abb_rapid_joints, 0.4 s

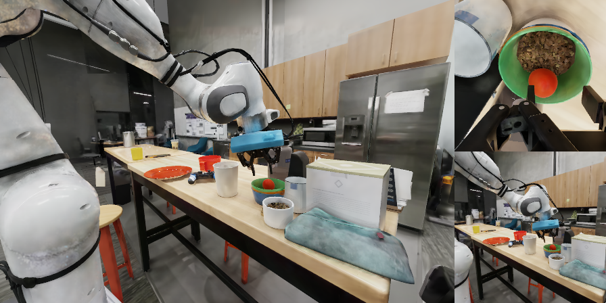R joints -10 -21 -19 -143 5 145 -50, 461 -230 107, 39 -3 -92, -26 95 -14, 55. Camera -87 -420 269, 85 51 -15, 51 -86 -4
MoveAbsJ [-10.0,-21.0,-19.0,-143.5,5.0,145.1,-49.8], vmax, fine, tool0;
g_MoveTo 54.9;

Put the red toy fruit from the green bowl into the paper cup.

MoveAbsJ [-9.7,-18.5,-19.3,-142.2,5.7,146.8,-50.0], vmax, fine, tool0;
g_MoveTo 54.6;
